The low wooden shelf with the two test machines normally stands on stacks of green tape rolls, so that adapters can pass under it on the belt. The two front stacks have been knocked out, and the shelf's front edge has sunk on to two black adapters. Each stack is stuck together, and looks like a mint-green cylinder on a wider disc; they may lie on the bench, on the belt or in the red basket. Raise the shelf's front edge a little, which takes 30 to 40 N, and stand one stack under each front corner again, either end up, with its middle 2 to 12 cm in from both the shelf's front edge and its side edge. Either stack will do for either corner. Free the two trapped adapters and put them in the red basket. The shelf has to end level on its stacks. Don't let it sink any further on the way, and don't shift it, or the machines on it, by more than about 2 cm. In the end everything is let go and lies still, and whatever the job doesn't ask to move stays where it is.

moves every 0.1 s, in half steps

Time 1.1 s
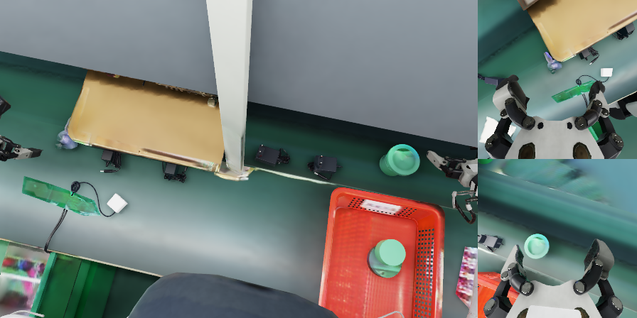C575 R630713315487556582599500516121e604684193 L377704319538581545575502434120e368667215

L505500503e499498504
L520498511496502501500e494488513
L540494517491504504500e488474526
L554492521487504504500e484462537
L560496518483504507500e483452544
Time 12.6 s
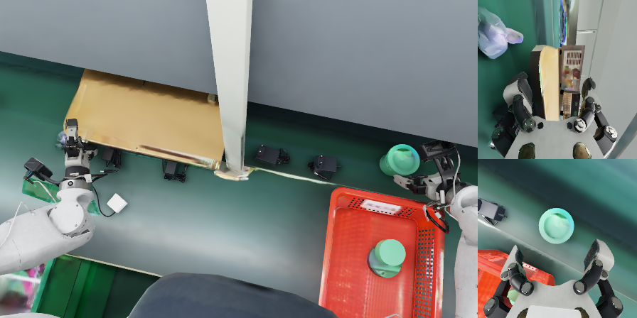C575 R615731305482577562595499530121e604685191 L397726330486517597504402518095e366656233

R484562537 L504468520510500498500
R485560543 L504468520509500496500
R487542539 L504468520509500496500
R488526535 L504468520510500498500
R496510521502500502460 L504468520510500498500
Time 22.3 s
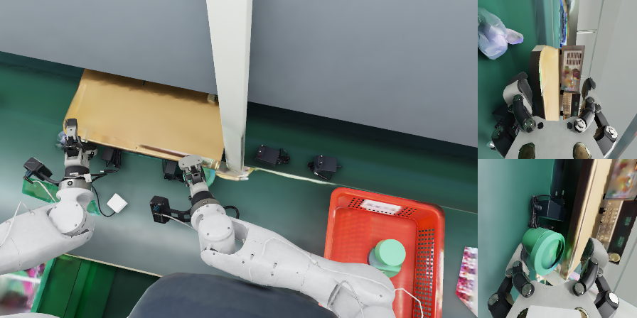C575 R468740305465558573494421561106e563695229 L397726330486517597504402518095e366656233

L505468517510500498500
L505468517510500498500
L505470517509500496500
L505470519509502496500
L505470519509502496500
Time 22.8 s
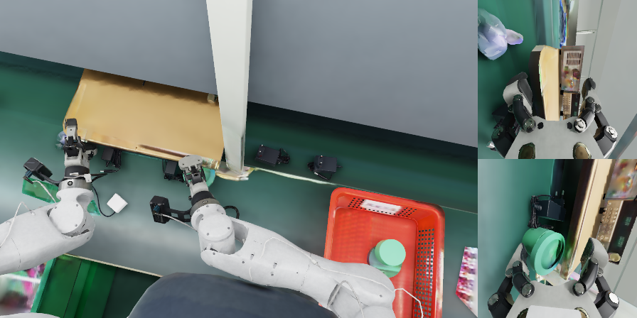C575 R468740305465558573494421561106e563695229 L397725330485517597504402518095e366656233

L507470517508502497500
L507468517509500496500
L507468517509500496500
L505470517510500498500
L507470519508502499500
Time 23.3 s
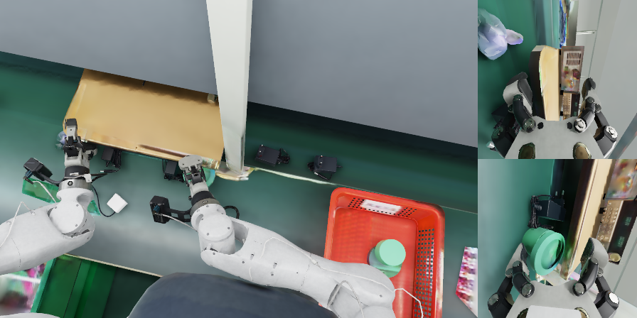C575 R468740305465558573494421561106e563695229 L397725330485517597504402518095e366656233

L507470519508502497500
L507470519508502497500
L505468517509500496500
L505468517510500498500
R487500496500506500500 L505468519510500498500
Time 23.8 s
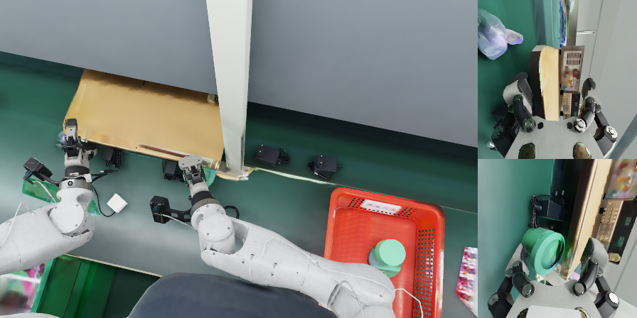C575 R468740306465558573495421561106e562695229 L397725330485517597504402518095e366656233

R476500492500512500500 L505470519509502496500
R483500505500510500500 L505470519508502497500
R500504522498506498500 L505470519509502496500
R513504538500508498500 L505468517510500498500
R514500542500508500500 L505468517510500498500
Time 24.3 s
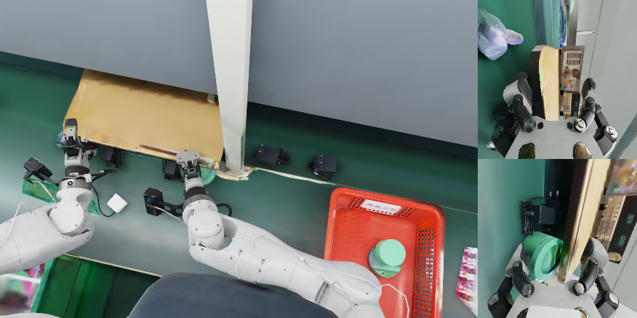C575 R466740310471559576499421561106e556695230 L397725330485517597504402518095e366656233

R514500542500506500500 L507468517509502496500
R514500542500506500500 L507470519508502497500
R513500538500506500500 L507470517508502497500
R513498536500506500500 L507470517509500496500
R509498492500498500500 L505470517509500496500
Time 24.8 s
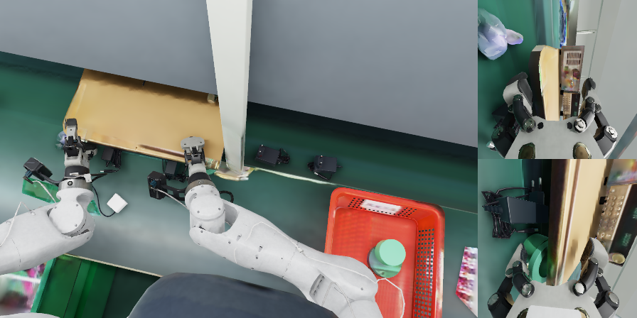C575 R469739318474558577502421561106e555694231 L397725330485517597504402518095e366656233

R505498450500488500500 L505470517509502496500
R502492408484492515500 L507470519510502498500
R503482392469502530500 L505470519508502499500
R500476409468508534500 L505470519508502499500
R502480431471510530500 L507468519508502497500
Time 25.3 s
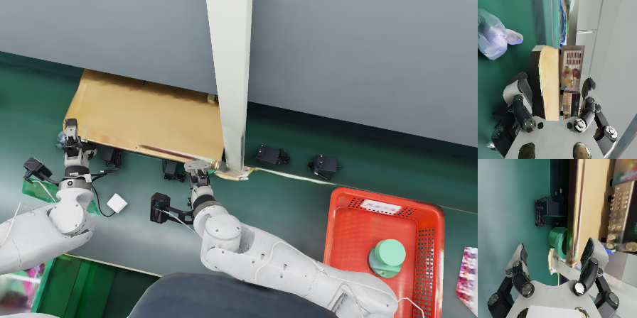C575 R470736299462565566516435574106e564698224 L397726330486517597504402518095e366656233

R504490463484508515500 L505468517509500496500
R502496487495502505500 L505468517509500496500
L505470517510500498500
L505470517510500498500
L507470519509502496500
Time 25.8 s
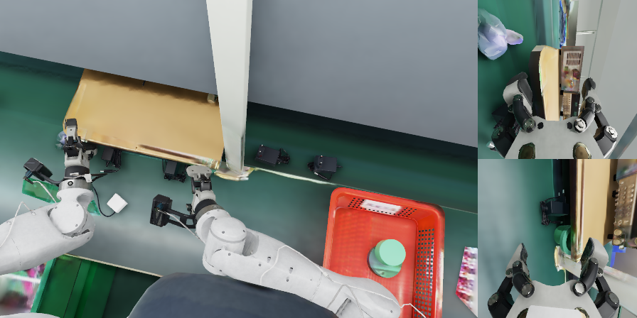C575 R470735296461566564520439576106e565699221 L397725330485517597504402518095e366656233

L507470519508502497500
L507470519508502497500
L507468517509502496500
L505468517510500498500
L505468517510500498500
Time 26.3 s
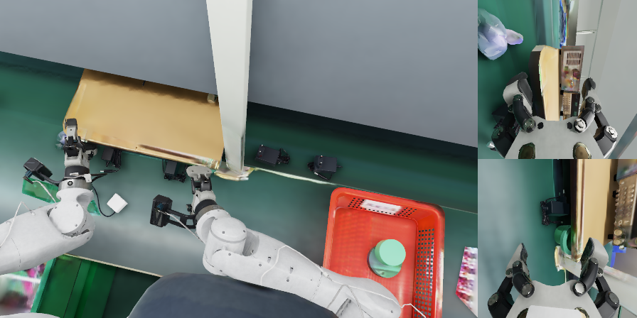C575 R470735296461567563520439577106e565699221 L397725330485517597504402518095e366656233

L507470519509502496500
L507470519508502497500
L507470517508502497500
L507468517509502496500
L505470517509500496500
L505470517509500496500
L505476517509500496500
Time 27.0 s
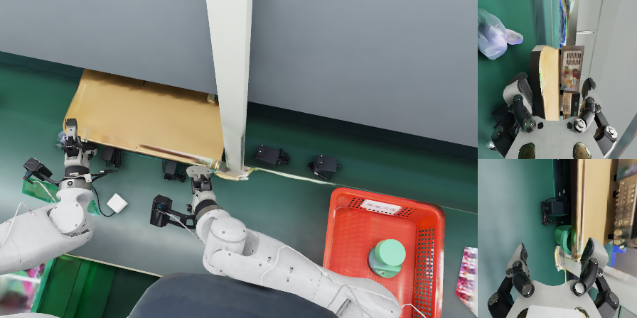C575 R470735296461567563520439577106e565699221 L397726330485517597504402518095e366656233

L505480519508502499500
L507482519508502499500
L507484517510502498500
L509486517509502496500
L507484517509502496500
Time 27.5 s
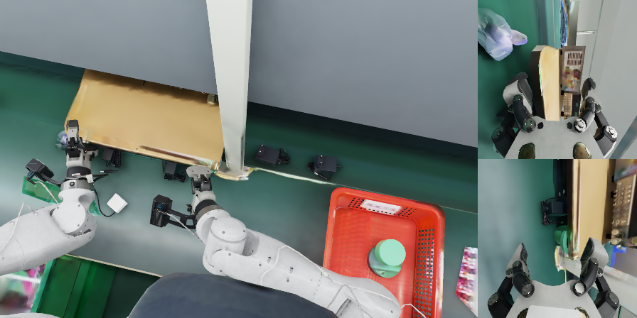C575 R470735296461567563520439577106e565699221 L397728330485517597504402518095e367659233

L508486513508502497500
L508488511509502496500
L507492507509502496500
L507498505506502499500
L506506501
